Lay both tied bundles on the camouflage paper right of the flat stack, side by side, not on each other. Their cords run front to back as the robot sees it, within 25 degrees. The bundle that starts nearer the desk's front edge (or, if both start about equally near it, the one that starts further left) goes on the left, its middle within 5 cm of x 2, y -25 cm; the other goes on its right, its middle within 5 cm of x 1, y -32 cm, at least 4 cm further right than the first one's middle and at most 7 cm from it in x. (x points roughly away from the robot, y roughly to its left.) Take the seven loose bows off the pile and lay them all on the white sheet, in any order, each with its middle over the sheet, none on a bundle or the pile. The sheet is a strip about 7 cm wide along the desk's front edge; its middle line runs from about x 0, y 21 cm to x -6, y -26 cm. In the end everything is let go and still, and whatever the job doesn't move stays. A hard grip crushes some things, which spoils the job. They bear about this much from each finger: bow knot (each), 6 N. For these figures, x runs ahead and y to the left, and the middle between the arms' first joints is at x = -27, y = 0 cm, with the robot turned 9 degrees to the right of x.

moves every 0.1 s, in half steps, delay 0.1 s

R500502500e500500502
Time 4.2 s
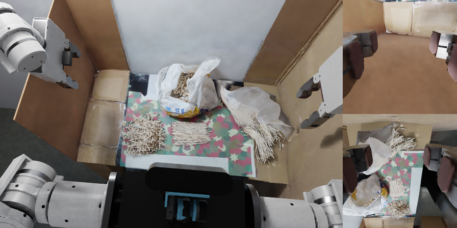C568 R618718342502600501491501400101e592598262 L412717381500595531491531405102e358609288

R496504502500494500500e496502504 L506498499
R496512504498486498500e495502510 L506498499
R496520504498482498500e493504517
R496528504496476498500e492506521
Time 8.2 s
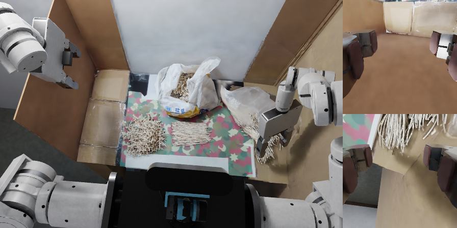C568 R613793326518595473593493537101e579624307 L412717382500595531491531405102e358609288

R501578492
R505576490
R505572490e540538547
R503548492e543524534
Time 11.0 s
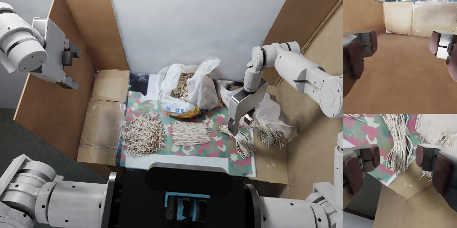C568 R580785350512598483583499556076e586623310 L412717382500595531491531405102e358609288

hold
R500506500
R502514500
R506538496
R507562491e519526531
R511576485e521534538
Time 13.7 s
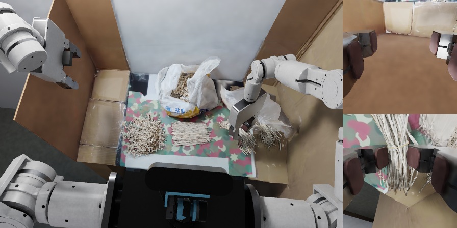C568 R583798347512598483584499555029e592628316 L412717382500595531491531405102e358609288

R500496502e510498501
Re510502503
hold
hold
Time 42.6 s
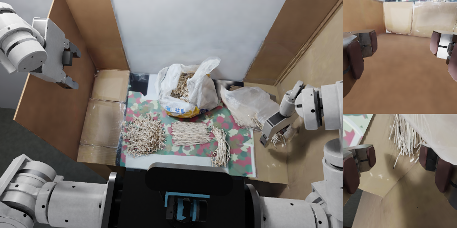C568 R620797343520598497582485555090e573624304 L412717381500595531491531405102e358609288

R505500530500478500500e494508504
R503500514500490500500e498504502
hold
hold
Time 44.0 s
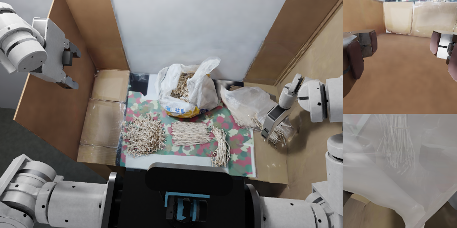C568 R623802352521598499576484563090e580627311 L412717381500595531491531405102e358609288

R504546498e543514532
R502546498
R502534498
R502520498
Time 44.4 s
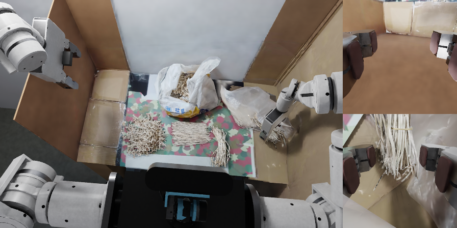C568 R623810352521598499576485563090e585629315 L412717381500595531491531405102e358609288

R500508500500500500460
R500502500500500500460e514498503
R500502500500500500488e514498503
R498500502500500500492
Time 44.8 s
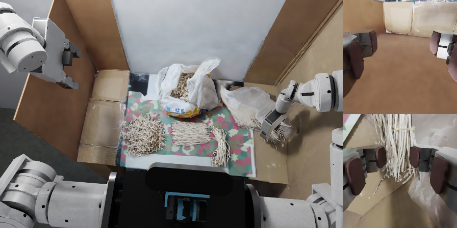C568 R623811352521598499576485563039e586630316 L412717381500595531491531405102e358609288

R500500500500500500506
R500500500500500500505
hold
hold
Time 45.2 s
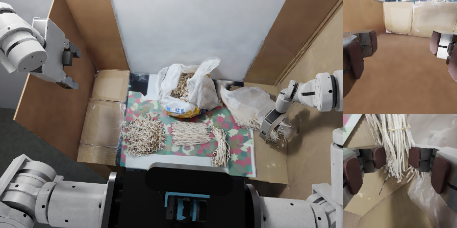C568 R623811352521598499576485563039e587630316 L412717381500595531491531405102e358609288

hold
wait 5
R500500498
R497498488498508498500
R492496481496514498500
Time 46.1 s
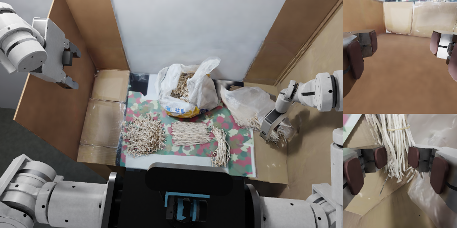C568 R623810351521598498578485561039e586630316 L412717381500595531491531405102e358609288

R489494467494520497500e488500497
R488492455494528495500e488500495
R482486449494530497500
R481480447492532495500
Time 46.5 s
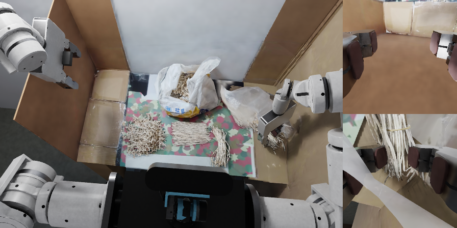C568 R619808340522597487589485543039e581630314 L412717381500595531491531405102e358609288

R486470459494526495500
R491464469496520496500e505478484
R494474482498512498500e527476492
R494486495
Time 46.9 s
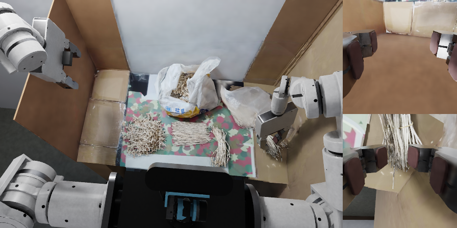C568 R618803334523596481594484532037e579629312 L412717381500595531491531405102e358609288

R498494500
hold
hold
hold
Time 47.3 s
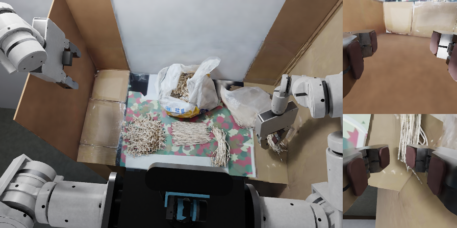C568 R618802335522596482594484532039e580628312 L412717381500595531491531405102e358609288

hold
hold
hold
hold
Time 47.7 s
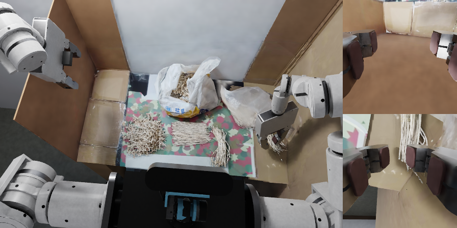C568 R618802335522596482594484532040e580628312 L412717381500595531491531405102e358609288

hold
hold
hold
hold
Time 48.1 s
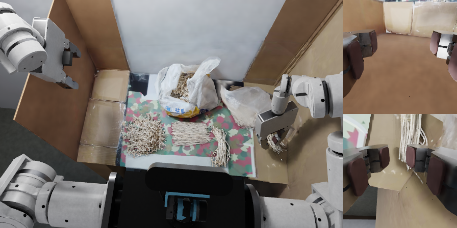C568 R618802335522596482594484532038e580628312 L412717381500595531491531405102e358609288

hold
hold
hold
hold
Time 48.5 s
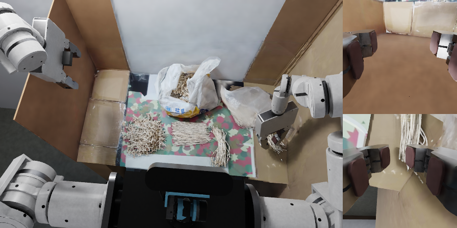C568 R618802335522596482594484532039e580628312 L412717381500595531491531405102e358609288

hold
hold
hold
hold
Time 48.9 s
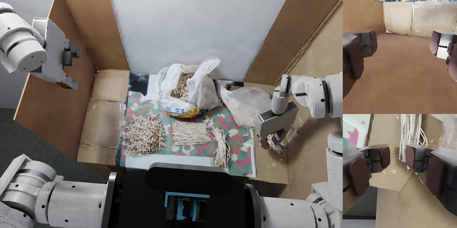C568 R618802335522596482594484532040e580628312 L412717381500595531491531405102e358609288

hold
hold
hold
hold
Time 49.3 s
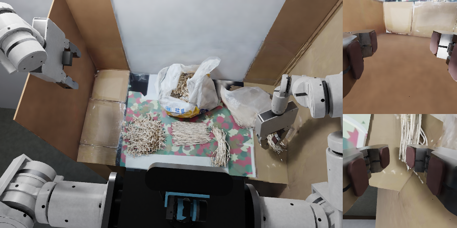C568 R618802335522596482594484532039e580628312 L412717381500595531491531405102e358609288

hold
hold
hold
hold
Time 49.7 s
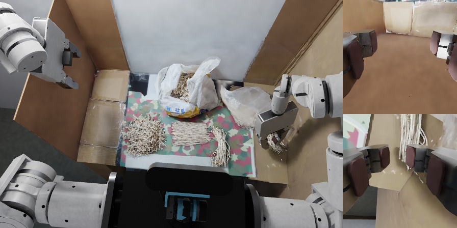C568 R618802335522596482594484532038e580628312 L412717381500595531491531405102e358609288

hold
hold
hold
hold
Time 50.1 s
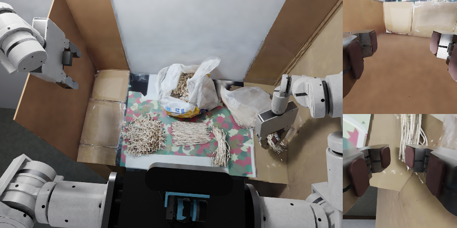C568 R618802335522596482594484532039e580628312 L412717381500595531491531405102e358609288

hold
hold
hold
hold
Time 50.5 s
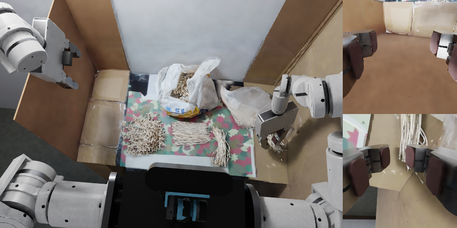C568 R618802335522596482594484532039e580628312 L412717381500595531491531405102e358609288

hold
hold
hold
hold
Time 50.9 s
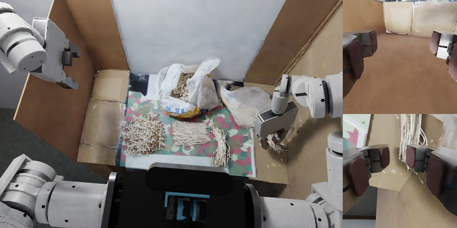C568 R618802335522596482594484532038e580628312 L412717381500595531491531405102e358609288

hold
hold
hold
hold
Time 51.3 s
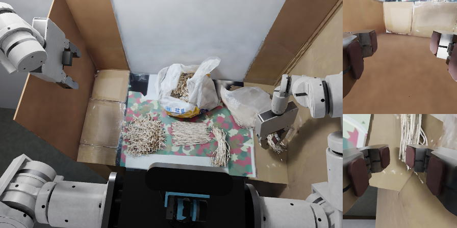C568 R618802335522596482594484532038e580628312 L412717381500595531491531405102e358609288

hold
hold
hold
hold
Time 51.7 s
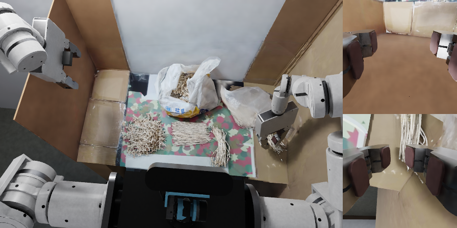C568 R618802335522596482594484532039e580628312 L412717381500595531491531405102e358609288

hold
hold
hold
hold
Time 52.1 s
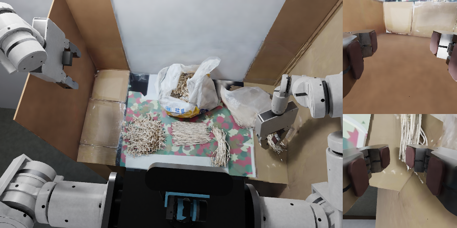C568 R618802335522596482594484532038e580628312 L412717381500595531491531405102e358609288

hold
hold
hold
hold
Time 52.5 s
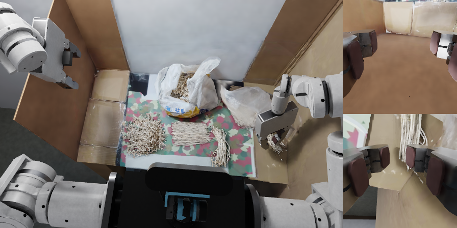C568 R618802335522596482594484532038e580628312 L412717381500595531491531405102e358609288

hold
hold
hold
hold
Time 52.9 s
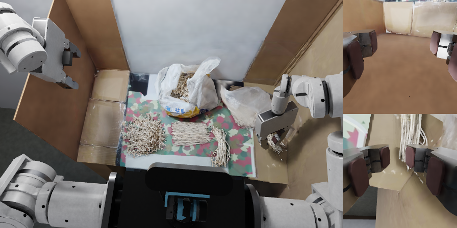C568 R618802335522596482594484532037e580628312 L412717381500595531491531405102e358609288

hold
hold
hold
hold
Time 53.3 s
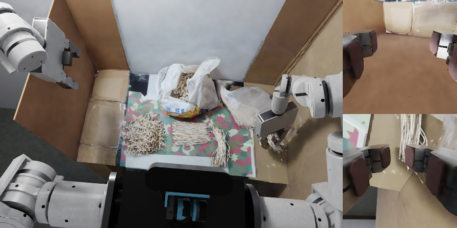C568 R618802335522596482594484532040e580628312 L412717381500595531491531405102e358609288

hold
hold
hold
hold
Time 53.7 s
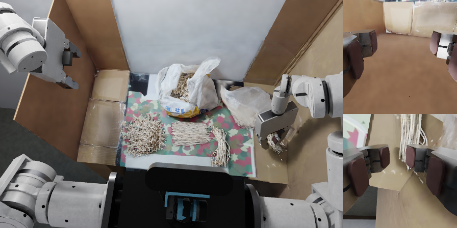C568 R618802335522596482594484532038e580628312 L412717381500595531491531405102e358609288

hold
hold
hold
hold
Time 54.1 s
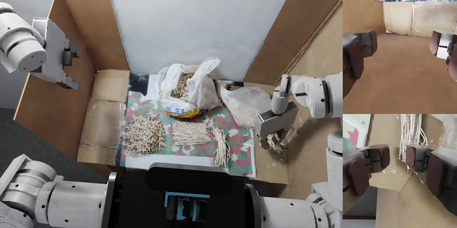C568 R618802335522596482594484532037e580628312 L412717381500595531491531405102e358609288

hold
hold
hold
hold
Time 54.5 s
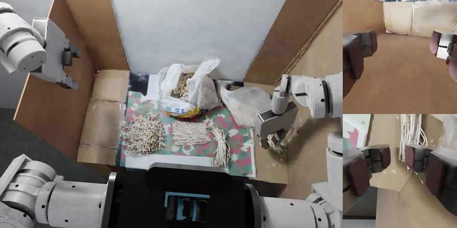C568 R618802335522596482594484532040e580628312 L412717381500595531491531405102e358609288

hold
hold
hold
hold
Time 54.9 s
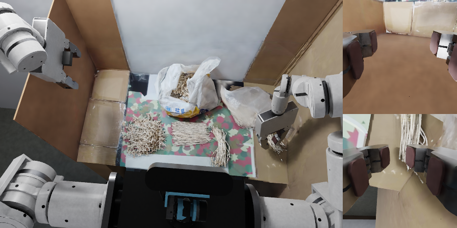C568 R618802335522596482594484532040e580628312 L412717381500595531491531405102e358609288

hold
hold
hold
R502496504e498500498
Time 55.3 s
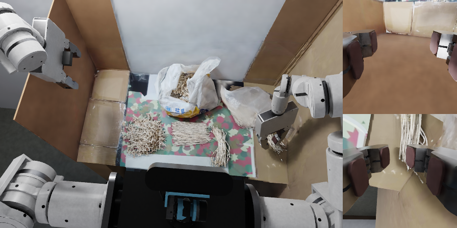C568 R618802335522596482594484532038e580627311 L412717381500595531491531405102e358609288

R507486511500498504500e494498495
R510474523501494510500e491496491
R513464539505494512500e489494487
R514460549509494511500e487494485
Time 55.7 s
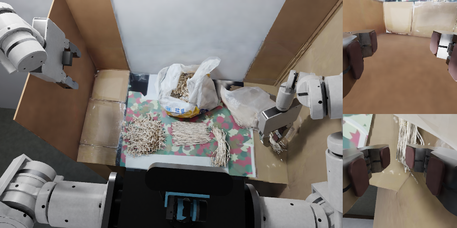C568 R619796341516597484593491536039e579627310 L412717381500595531491531405102e358609288

R510464549509494509500e489494487
R507474534506496505500e493498493
R503488514e498498496
R502498504
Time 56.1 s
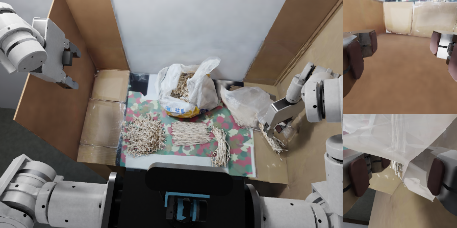C568 R620792347513599488592493538039e577626308 L412717381500595531491531405102e358609288

hold
hold
hold
hold
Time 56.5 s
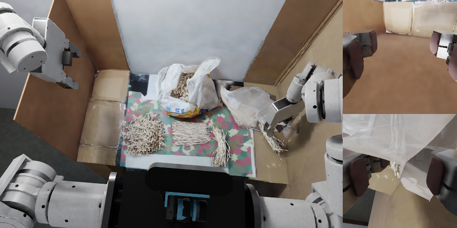C568 R620792347513598488592493538039e577626308 L412717381500595531491531405102e358609288

hold
hold
hold
hold
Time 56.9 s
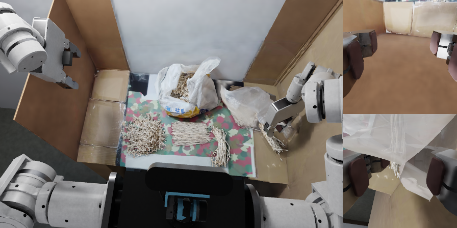C568 R620792347513598488592493538037e577626308 L412717381500595531491531405102e358609288

hold
hold
hold
hold
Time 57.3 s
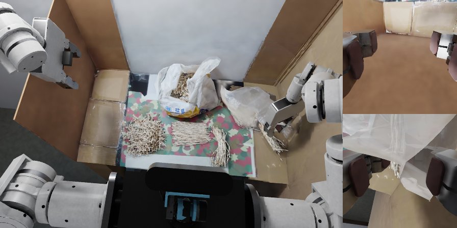C568 R620792346513598488592493538039e577626308 L412717381500595531491531405102e358609288

hold
hold
hold
hold
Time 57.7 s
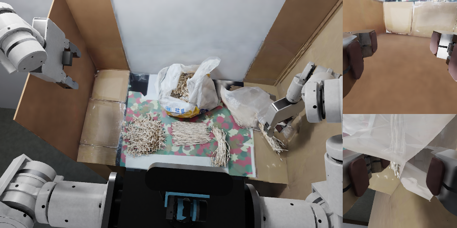C568 R620792346513598488592493538039e577626308 L412717381500595531491531405102e358609288

hold
hold
hold
hold
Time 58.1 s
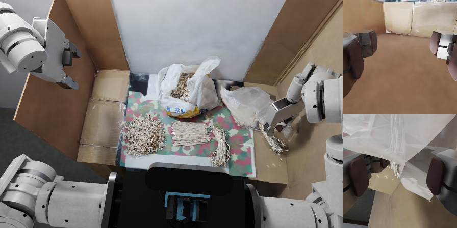C568 R620792346513598488592493538038e577626308 L412717381500595531491531405102e358609288

hold
hold
hold
hold
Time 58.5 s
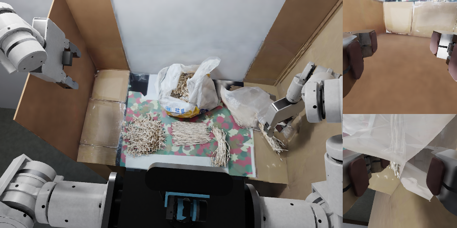C568 R620792346513598488592493538038e577626308 L412717381500595531491531405102e358609288

hold
hold
hold
hold
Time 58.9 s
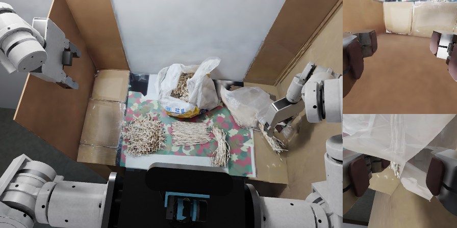C568 R620792346513598488592493538039e577626308 L412717381500595531491531405102e358609288

hold
hold
hold
hold
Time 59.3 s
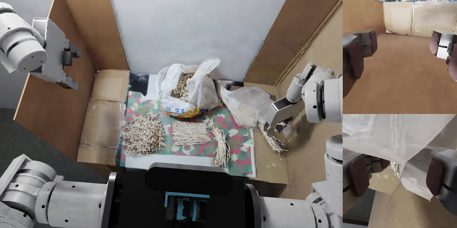C568 R620792346513598488592493538040e577626308 L412717381500595531491531405102e358609288

hold
hold
hold
hold
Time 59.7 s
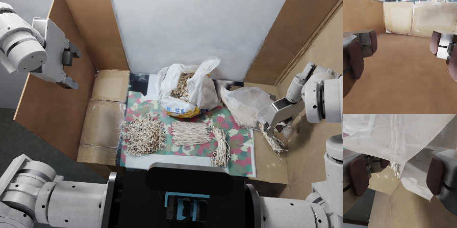C568 R620792346513598488592493538039e577626308 L412717381500595531491531405102e358609288

hold
hold
hold
hold
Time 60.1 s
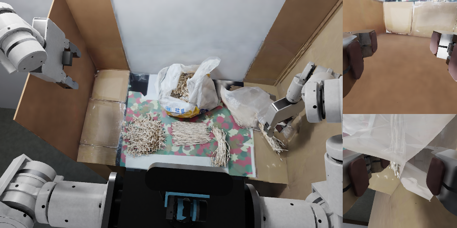C568 R620792346513598488592493538038e577626308 L412717381500595531491531405102e358609288

hold
hold
hold
hold
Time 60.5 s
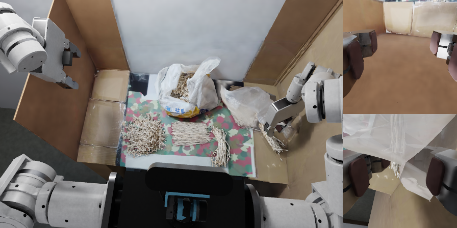C568 R620792346513598488592493538039e577626308 L412717381500595531491531405102e358609288

hold
hold
hold
hold
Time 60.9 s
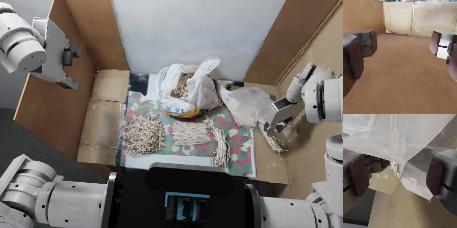C568 R620792346513598488592493538040e577626308 L412717381500595531491531405102e358609288

hold
hold
hold
hold
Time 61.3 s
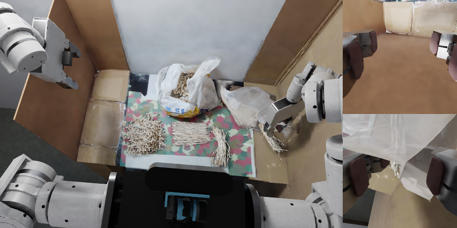C568 R620792346513598488592493538038e577626308 L412717381500595531491531405102e358609288

hold
hold
hold
hold
